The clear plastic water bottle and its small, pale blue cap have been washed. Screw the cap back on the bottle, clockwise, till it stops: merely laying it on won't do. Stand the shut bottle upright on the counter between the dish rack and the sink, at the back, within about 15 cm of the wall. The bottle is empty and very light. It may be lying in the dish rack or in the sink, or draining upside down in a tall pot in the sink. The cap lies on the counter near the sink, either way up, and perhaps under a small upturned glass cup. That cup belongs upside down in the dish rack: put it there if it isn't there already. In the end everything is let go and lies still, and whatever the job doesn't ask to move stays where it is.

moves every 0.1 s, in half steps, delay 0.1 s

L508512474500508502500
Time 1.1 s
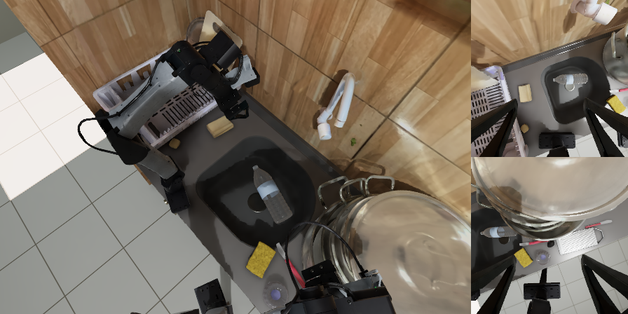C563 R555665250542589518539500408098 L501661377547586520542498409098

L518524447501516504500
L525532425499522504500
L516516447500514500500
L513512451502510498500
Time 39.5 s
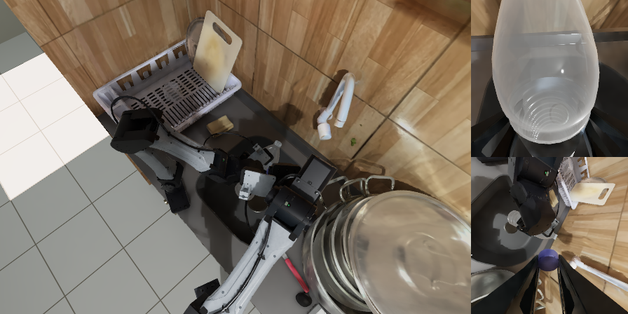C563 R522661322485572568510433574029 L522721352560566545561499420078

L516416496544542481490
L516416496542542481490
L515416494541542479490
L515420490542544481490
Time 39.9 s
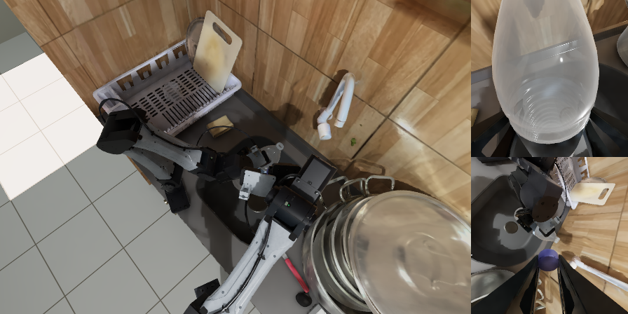C563 R522661322485572567510433574029 L521713352571555543543514411078

L514420488542546481490
L517420489539546480490
L514418488539546480490
L514418484541546479490
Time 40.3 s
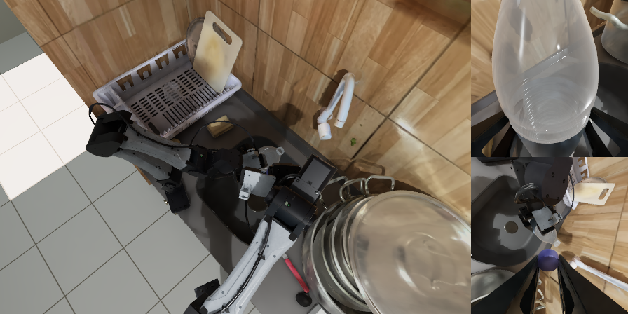C563 R522661322485572567510433574029 L521707352580546537525530408078

L513418478541546479490
L513420478543546477490
L508422476543546477490
L507422477543546477490
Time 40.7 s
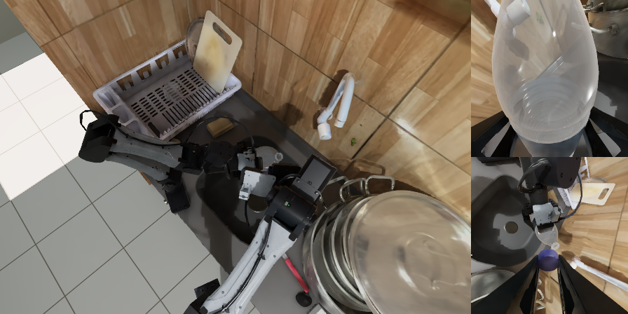C563 R522661322485572567510433574029 L520701351588538529509547412078

L506418473545548475490
L504416471545548475490
L504432473533536477490
L506444475521526479490
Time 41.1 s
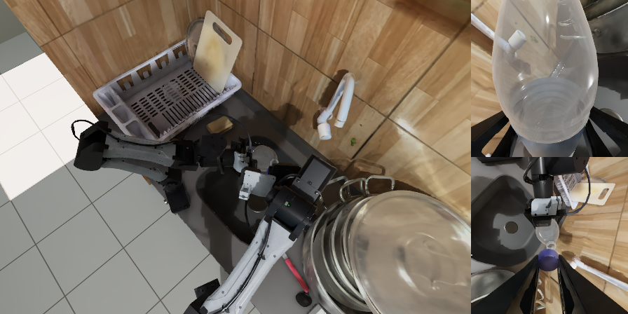C563 R522661322485572567510433574029 L519696350593530518495562422078

L507456479513518482490
L506456487507512483490
L507454491505508481490
L507454493503506481490
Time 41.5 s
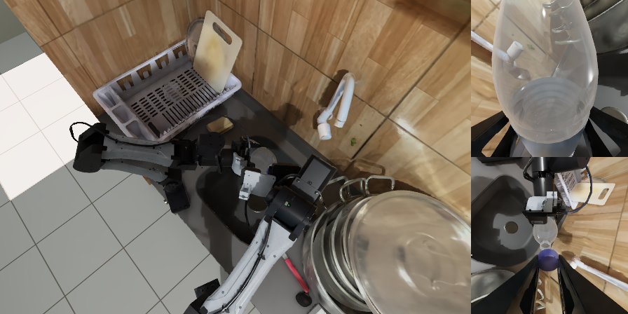C563 R522661322485572567510433574029 L519695348595529513490567426078

L505456495503506481490
L504466497502504486490
L504478497501502492490
L502490498
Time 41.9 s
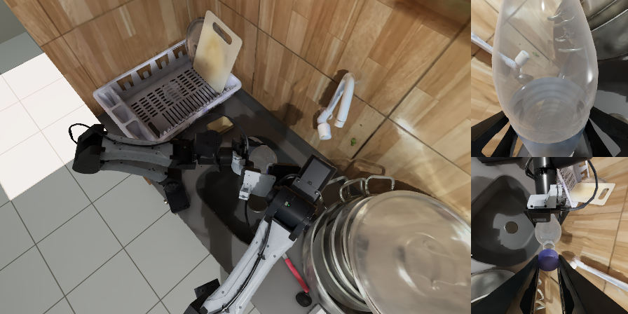C563 R522661322485572567510433574029 L520690347597522511493568427078

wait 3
R501506508500498500500
R502512516500496500500
R505516519498494500500
R506520523498492498500
R503516522500494498500
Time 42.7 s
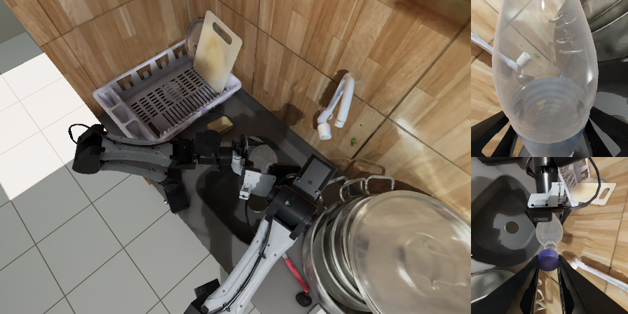C563 R522662322484573567510434574029 L520690347597521511493568427078

R501508522502494498500
R499506522503494495500
R502510526503494495500
R502512526502494498500
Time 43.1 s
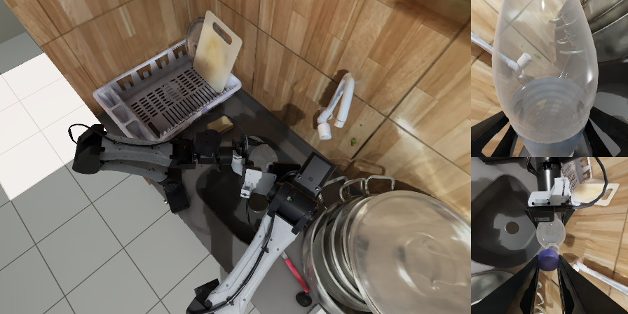C563 R522664324483573566509434575029 L520689347597521511493568427078

R503514522
R503512518
R502506514
R502504512
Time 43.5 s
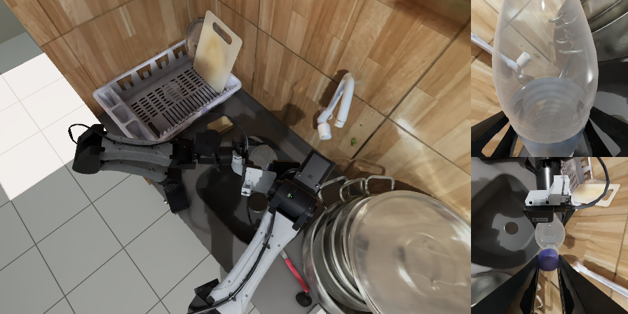C563 R522665325482573566509435575029 L520689347597522511493568427078

R502504512
R502504512
R499502508
R501498504
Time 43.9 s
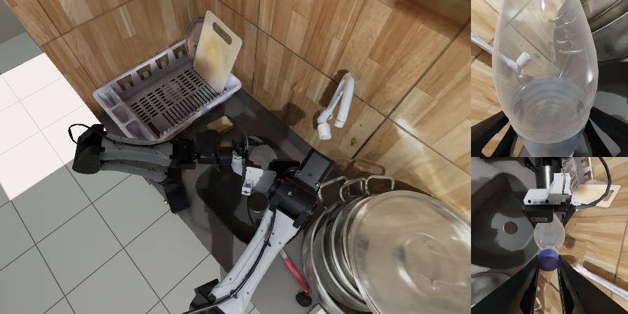C563 R523666326482573566508435575029 L520689347597522511493568427078

R500496502
hold
hold
hold
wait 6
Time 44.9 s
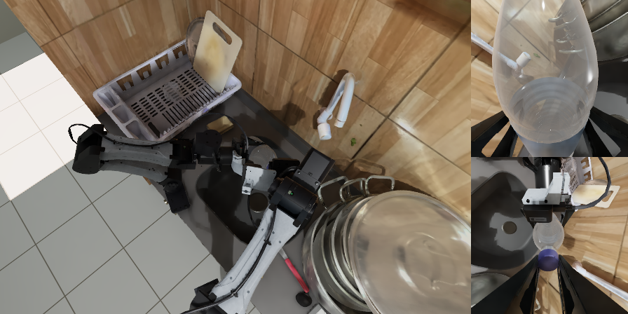C563 R523665327482573566507434575029 L520690347597522511493568427078

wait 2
R500502500
R498504502
R499508506
R497510509
R498516510
R498520510
